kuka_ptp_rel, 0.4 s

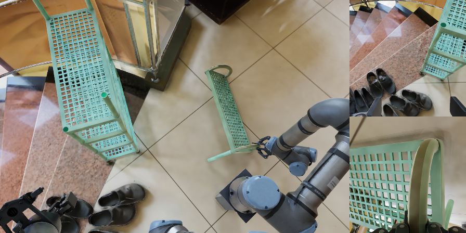R joints -172 -166 -118 -15 142 35, 120 -543 141, 74 40 -55, -61 74 -28, 17. L joints -44 -53 -111 -85 70 42, 375 290 864, 49 0 -87, -2 -100 -1, 88. Camera 158 38 1580, 26 -22 -94, -65 -76 0

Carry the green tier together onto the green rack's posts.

R: PTP_REL {A1 0.04, A2 -0.02, A3 0.00, A4 0.05, A5 0.01, A6 0.05}
R: GRIP(0.0)
L: PTP_REL {A1 -9.90, A2 -8.39, A3 -7.30, A4 9.41, A5 -2.72, A6 -5.83}
